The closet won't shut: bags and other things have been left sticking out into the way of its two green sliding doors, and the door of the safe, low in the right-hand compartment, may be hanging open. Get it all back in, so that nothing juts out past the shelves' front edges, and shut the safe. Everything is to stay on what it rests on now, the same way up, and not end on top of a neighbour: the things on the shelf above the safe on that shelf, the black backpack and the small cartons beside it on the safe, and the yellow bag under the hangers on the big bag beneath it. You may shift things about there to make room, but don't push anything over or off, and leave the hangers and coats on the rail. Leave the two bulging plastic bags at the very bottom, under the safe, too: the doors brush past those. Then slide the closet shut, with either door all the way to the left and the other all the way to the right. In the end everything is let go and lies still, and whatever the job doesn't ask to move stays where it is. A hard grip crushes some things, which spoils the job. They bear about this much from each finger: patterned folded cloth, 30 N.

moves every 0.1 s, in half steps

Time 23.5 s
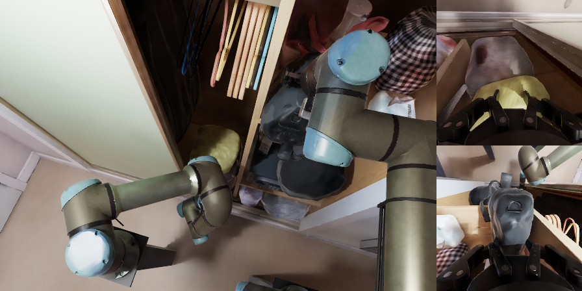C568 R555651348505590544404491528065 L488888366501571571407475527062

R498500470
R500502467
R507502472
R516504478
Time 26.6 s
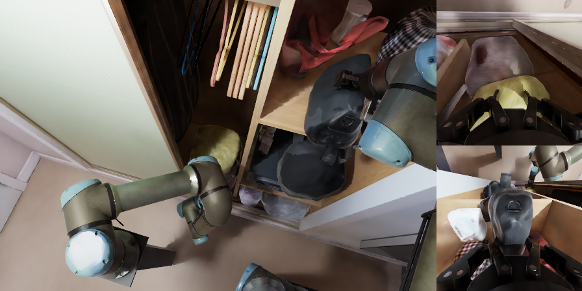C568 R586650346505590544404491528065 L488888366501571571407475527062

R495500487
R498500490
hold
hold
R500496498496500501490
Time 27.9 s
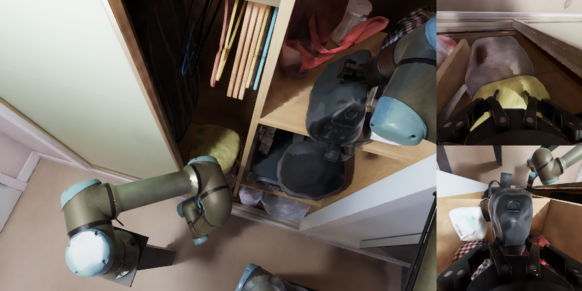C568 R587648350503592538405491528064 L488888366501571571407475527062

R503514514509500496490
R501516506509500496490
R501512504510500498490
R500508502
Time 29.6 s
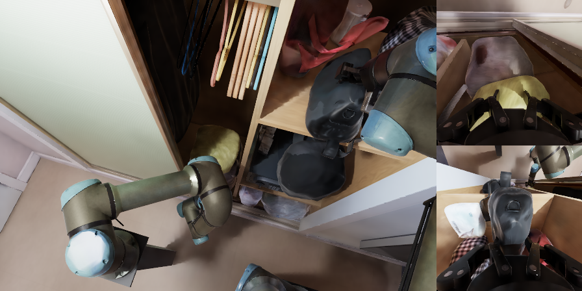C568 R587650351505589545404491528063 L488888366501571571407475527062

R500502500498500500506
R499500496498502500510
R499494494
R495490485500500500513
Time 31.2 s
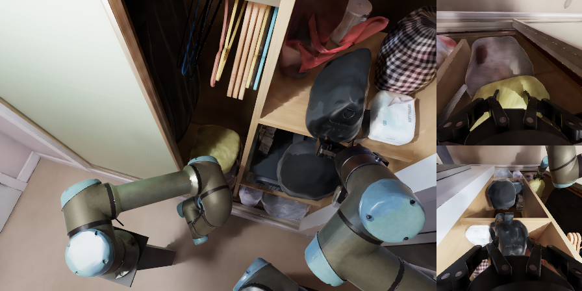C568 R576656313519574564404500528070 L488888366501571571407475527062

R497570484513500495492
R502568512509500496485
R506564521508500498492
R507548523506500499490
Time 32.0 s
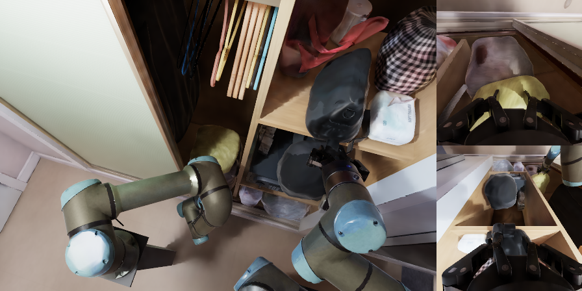C568 R577673315521568570404500529052 L488888366501571571407475527062

hold
R504502511
R511504522
R520506537
R523504544
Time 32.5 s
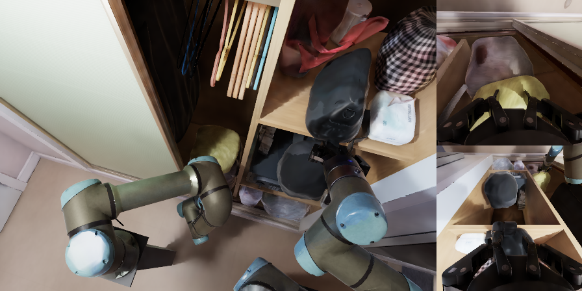C568 R579674319521568570404500528052 L488888366501571571407475527062

R519500545
R514494540
R509488537
R510484539
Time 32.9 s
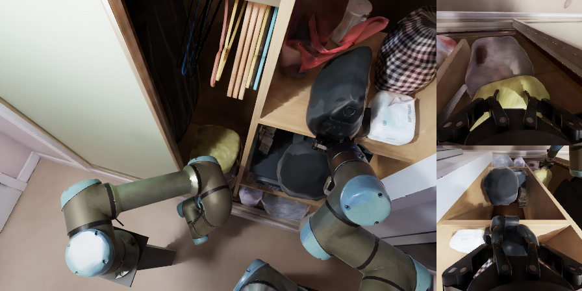C568 R581673327521568570404500528052 L488888366501571571407475527062

R510482541
R510482541
R510482543
R510482543
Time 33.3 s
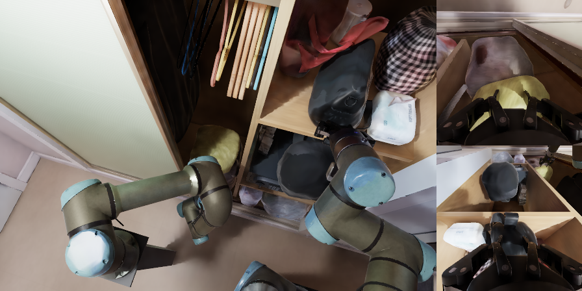C568 R583670334521568570404500528052 L488888366501571571407475527062

R510484543
R509486543
R509486545
R511486545
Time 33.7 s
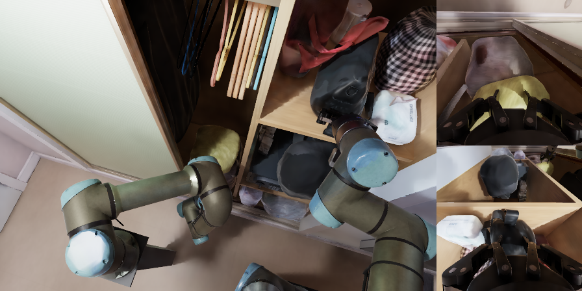C568 R585668342521568570404500528052 L488888366501571571407475527062

R510488539
R509490535
R504494520
R502496510
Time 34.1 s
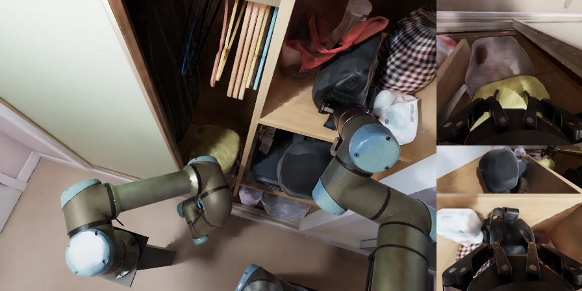C568 R586667347521568570404500528052 L488888366501571571407475527062

hold
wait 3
R496498489 L500496488500500498500
R491498475 L499490474497500496500
R476496442 L496476440495500493500
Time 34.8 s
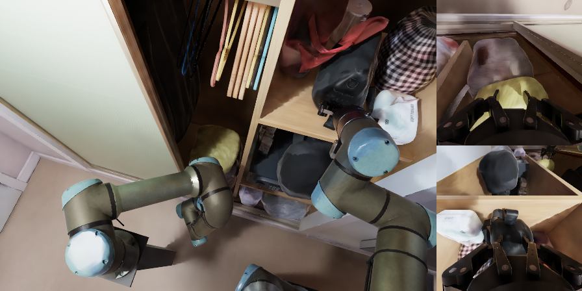C568 R585667344521568570404500529052 L488887363502571570407476527062

R466496419 L497464413492500489500
R445494397 L499450384491502485500
R432494393502500498500 L503442373490502482500
R401496413501498494494 L520426374494508481500
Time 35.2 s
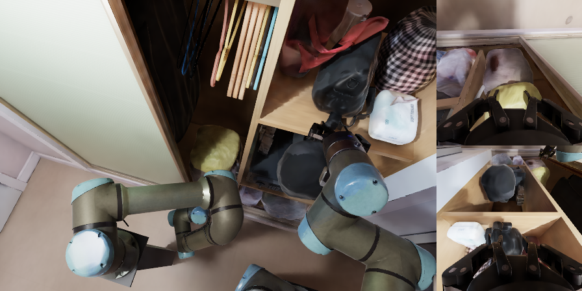C568 R577666329521568571404500529052 L487879346508574566405485529062

R380498438500498490494 L536414383497512482500
R362502474498498488489 L558400403503522485500
R360502493500500488494 L569394417505526485500
R356504514500500488488 L581388435509530486500
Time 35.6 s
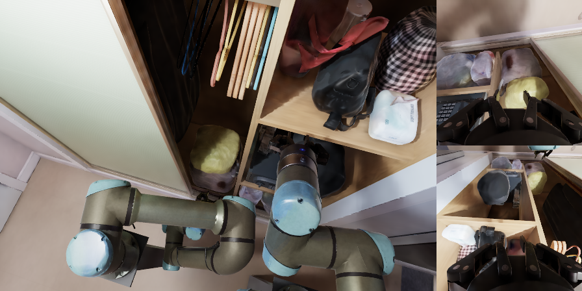C568 R550665322526566571404508528040 L498859325526572564409496542062

R349502522499500486493 L584386443511530486500
R346502526499500486486 L592388449514530487500
R344504525499500486493 L594392451514530487500
R346506524499500486486 L605400455512528487493
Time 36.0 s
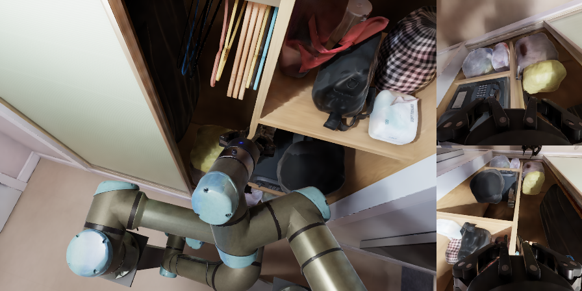C568 R522666326532564570405516528026 L515839315544564563419499558062

R346504524499498484493 L611406456512526487493
R346504524499498484487 L623416461512522487486
R346504524497498484493 L628424465514520487492
R346504526497500486487 L637438471513518485483
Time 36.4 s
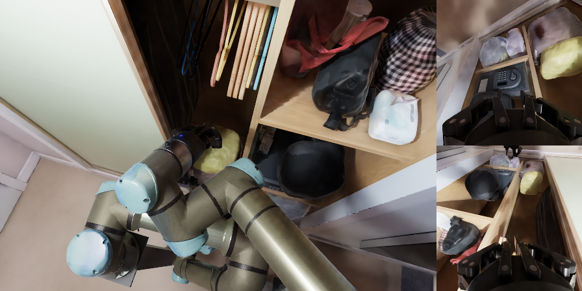C568 R497666330537561570407525527013 L534826309557556561427500568048

R348506526499500486493 L639446472513516485489
R350508528500500488489 L647458479512512487478
R353510529500500488495 L648464483512510487487
R360514536498500492494 L648470485512508487475
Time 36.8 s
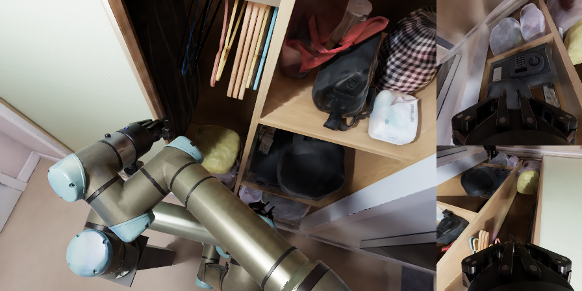C568 R466668336542558570409533527001 L564817304567544559434500575025

R363518541 L648470485512508487487
R388520542 L634474488510506490479
R408516541 L620476490508506490491
R450512534 L582484492505504493488
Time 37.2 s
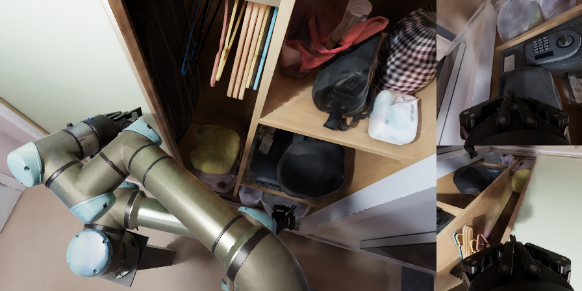C568 R446670344542558570410534526000 L588812302573536559437500578003

R474506532 L554492495503502495500
R495504517 L520500498
R498502509 L508502500
L496504503
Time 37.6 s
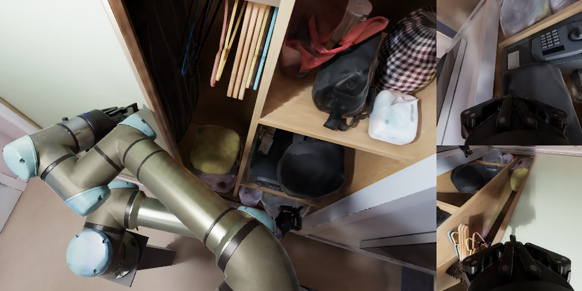C568 R444671347542558570410534527000 L593811301573534559437500578000

L498504502
hold
hold
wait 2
L502504510
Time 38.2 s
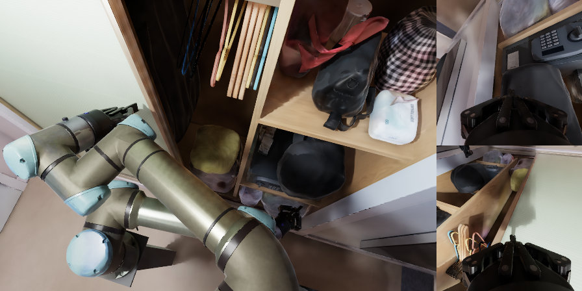C568 R444671347542558570410534526000 L593811302573534559437500578000

L504506522
L507510537
L509510545
L511508545
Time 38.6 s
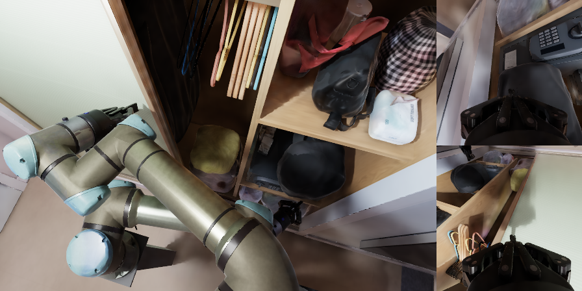C568 R444671347542558570410534526000 L594813307573534559437500578000

L510502541
L512498540
L513496544
L516494550
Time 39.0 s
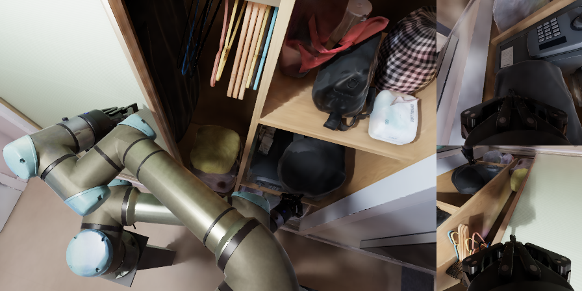C568 R444671347542558570410534526000 L596813315573534559438500578000

L514494552
L515494554
L517492554
L517492554
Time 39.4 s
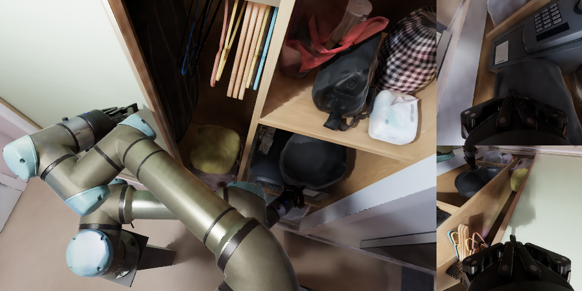C568 R444671347542558570410534526000 L599812325573534559437500578000

L517494554
L513494544
L511494537
L504498520
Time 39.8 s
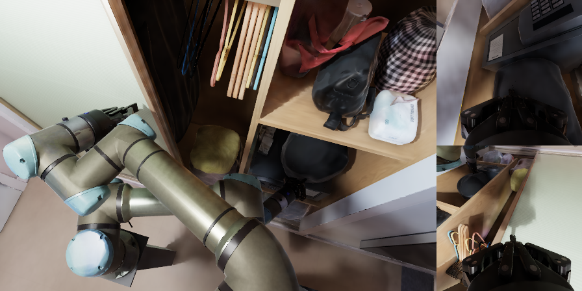C568 R444671347542558570410534526000 L601811333573534559437500578000

L504498509
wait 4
R505500505 L492502491
R508500509 L484506481
R517502515 L460512455
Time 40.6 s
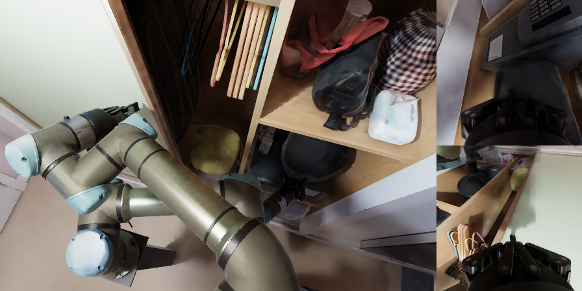C568 R445671348542558570410534526000 L600812332573534559437500578000

R523502516 L444520436
R528502509 L422534415
R529498500 L414542407498502502500
R531496492 L411566412497504505514
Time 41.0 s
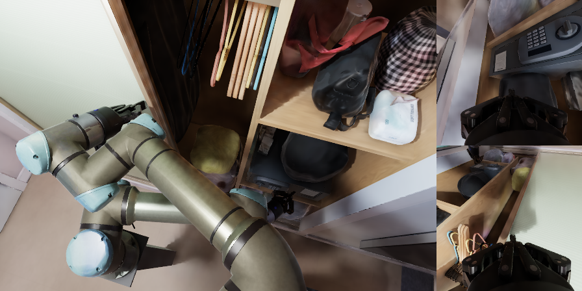C568 R449672349543558569410535526000 L586818317573535558438500578000

R535496491 L415582423496504509509
R546496487 L421606442492504512520
R560496486 L425614452490506512508
R580496480 L432624465490508512523
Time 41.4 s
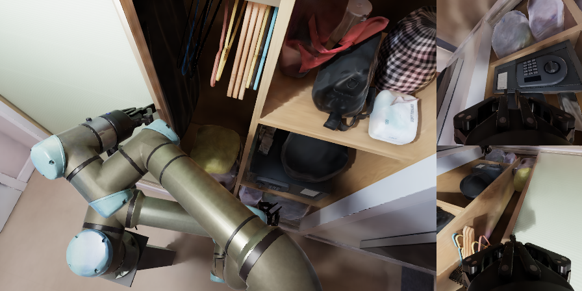C568 R458672346542558570410534526000 L572837306573543554441500580021

R589496476 L434626466490508512512
R608498468 L444614472490506512520
R616496467 L450600475490506512509
R624496465 L466568484494504509511
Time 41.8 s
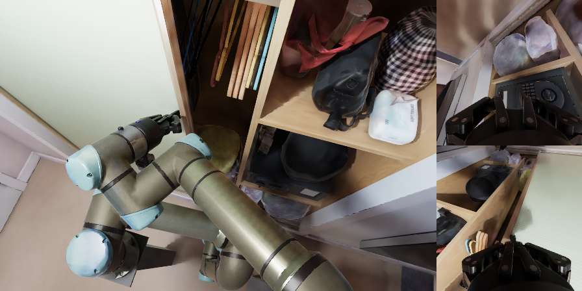C568 R477672341542558570410534526000 L562857301571551548444500583041

R624496465 L477546488497502507500
R626496465 L491520494
R626498465 L497508496
R626498465
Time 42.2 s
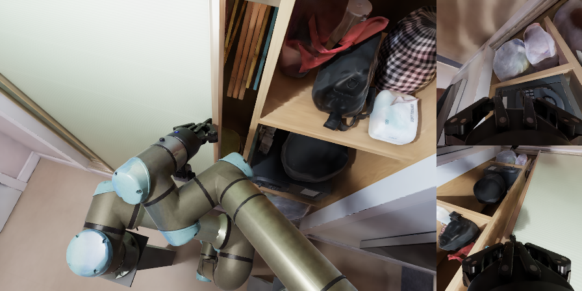C568 R496672335542558570410534526000 L560861300570553547444499583044

R625498463
R625496463
R625498463
R625498463
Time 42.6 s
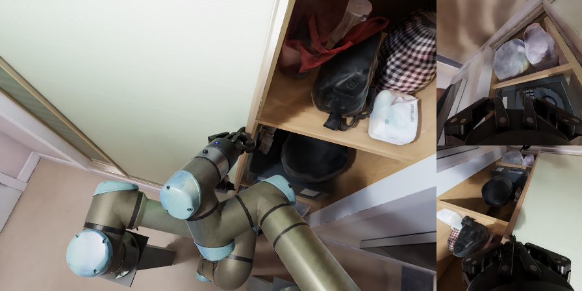C568 R521672328542558570410534526000 L560861300570553547444499583044

R625498463
R625498463
R625498463
R625498463
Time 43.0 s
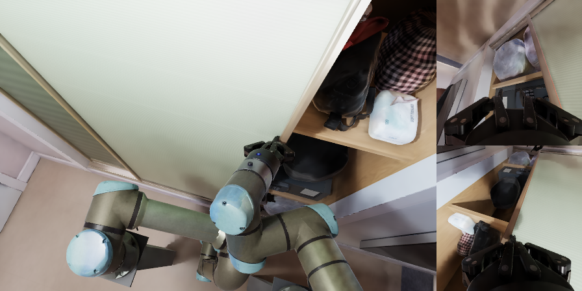C568 R544671321542558570410534526000 L560861300570553547444499583044

R623498463
R625498463
R627498461
R625498461
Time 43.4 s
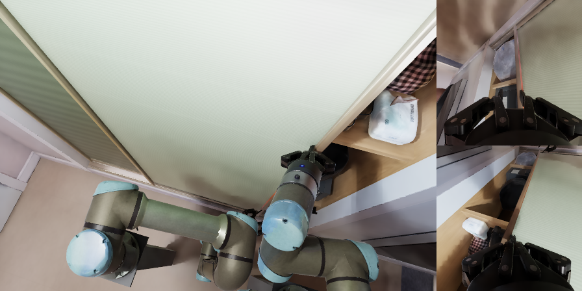C568 R567671314542558570410534526000 L560861300570553547444499583044

R617498463
R610500466
R606500467
R602500470
